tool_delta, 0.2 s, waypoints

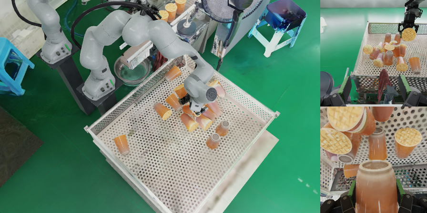R 160 1368 790, -29 85 44, -80 3 -60, 69. L -19 1199 1268, 70 32 -63, -66 -4 -75, 88. Camera 1399, 0 88 47, 100 0 0

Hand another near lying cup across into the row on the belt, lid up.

R442495498497500502459 L506514514494501503500
